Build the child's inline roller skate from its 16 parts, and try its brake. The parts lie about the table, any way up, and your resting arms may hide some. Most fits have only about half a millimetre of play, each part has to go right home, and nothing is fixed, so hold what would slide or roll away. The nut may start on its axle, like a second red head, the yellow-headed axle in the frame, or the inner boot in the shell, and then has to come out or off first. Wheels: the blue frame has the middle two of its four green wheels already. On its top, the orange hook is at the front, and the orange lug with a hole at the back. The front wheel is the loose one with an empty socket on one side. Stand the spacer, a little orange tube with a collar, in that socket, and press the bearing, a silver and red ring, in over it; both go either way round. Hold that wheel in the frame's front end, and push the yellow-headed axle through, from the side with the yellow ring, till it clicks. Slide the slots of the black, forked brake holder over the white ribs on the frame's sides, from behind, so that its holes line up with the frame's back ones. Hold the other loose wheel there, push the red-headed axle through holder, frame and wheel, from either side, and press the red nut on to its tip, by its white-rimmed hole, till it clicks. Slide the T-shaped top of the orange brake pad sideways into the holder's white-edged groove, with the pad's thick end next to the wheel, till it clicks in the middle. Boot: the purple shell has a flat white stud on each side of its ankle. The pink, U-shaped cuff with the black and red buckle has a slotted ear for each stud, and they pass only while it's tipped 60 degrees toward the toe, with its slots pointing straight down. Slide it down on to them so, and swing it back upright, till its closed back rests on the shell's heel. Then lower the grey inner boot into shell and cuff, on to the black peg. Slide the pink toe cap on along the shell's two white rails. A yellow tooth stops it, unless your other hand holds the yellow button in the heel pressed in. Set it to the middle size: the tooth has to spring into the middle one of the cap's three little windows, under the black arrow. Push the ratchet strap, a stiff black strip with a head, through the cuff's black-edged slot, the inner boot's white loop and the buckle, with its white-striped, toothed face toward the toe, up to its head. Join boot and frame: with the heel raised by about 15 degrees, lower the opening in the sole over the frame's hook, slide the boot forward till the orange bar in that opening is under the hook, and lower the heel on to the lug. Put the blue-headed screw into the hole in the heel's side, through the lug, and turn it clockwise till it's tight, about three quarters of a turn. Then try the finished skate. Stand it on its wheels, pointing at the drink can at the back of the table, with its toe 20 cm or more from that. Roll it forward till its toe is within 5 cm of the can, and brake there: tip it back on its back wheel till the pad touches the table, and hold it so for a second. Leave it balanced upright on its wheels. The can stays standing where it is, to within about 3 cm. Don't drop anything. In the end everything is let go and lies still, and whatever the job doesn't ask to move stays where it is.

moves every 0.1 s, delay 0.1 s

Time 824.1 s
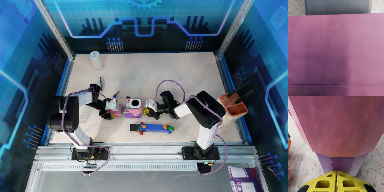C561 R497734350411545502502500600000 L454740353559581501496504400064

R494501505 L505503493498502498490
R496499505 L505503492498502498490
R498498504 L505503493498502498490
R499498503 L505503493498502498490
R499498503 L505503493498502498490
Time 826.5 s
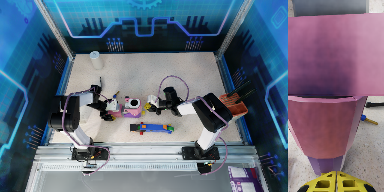C561 R500726355410542509506493600000 L455741352559581500495504400073

R516506478492496497500 L501498498499500498520
R512511478492496497500 L501498498499500499511
R511510480492497498500 L500499498
R510508481493497498500
R510508481493497498500
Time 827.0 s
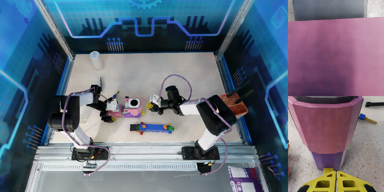C561 R502724354410543507505494600000 L456741352561580500495504400092

R510508483494497498500 L495492498
R508508486495498498500 L490484499
R505507491496499499500 L486475500
R502504495 L484468506
L488470508504500500500
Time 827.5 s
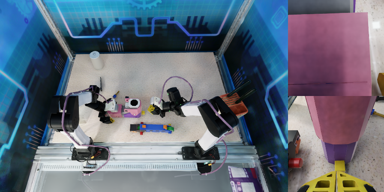C561 R505726350411545502502499600000 L453739350561580496495500400092

L490472505504501500500
R500499502 L490476502
R500499502 L490476504
L491477506504500500500
L493478506504500500500
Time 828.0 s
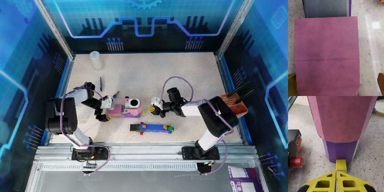C561 R505726349411545502502500600000 L450733350561579496494500400092

L493480505504499500500
L493480506504499501500
L492479506504499501500
L492479507504500501500
L493482506504500501500
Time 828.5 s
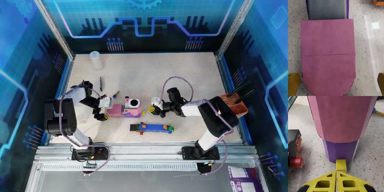C561 R505726350411545502502500600000 L448729350561579496494500400092

L495486505504500501500
L496488504504499501500
L496488505504499501500
L496489506504499501500
L496489506504499501500
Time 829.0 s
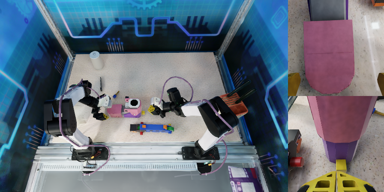C561 R505726350411545502502500600000 L447728350561579496494500400092

L497490506504499501500
L498494504
L499498502
hold
hold
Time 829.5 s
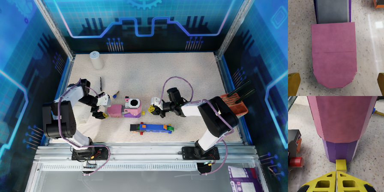C561 R505726350411545502502500600000 L447725352561579499494504400092

hold
L495493502500498500460
R500501500 L492485503500497499460
R499492500500500499540 L490482506502492498460
R498483501500500498540 L492483506503488497479
R497471502500500496540 L495487507503483495488
